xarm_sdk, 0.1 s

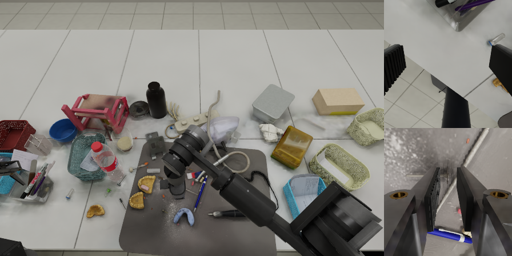R 506 -68 28, 18 2 -98, 98 10 18, 16. L 453 413 164, -8 2 -100, 64 -76 -7, 74. Camera 254 -114 771, 57 0 -82, 0 -100 0
right.set_servo_cartesian([505.8, -67.7, 28.4, 169.7, 0.0, 95.9])
right.set_gripper_position(181)
left.set_servo_cartesian([452.7, 413.0, 164.3, -176.1, 2.6, 40.2])
left.set_gripper_position(843)

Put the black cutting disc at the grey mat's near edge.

right.set_servo_cartesian([505.7, -67.7, 25.5, 169.8, 0.0, 96.1])
right.set_gripper_position(0)
left.set_servo_cartesian([452.7, 413.0, 164.3, -176.1, 2.5, 40.3])
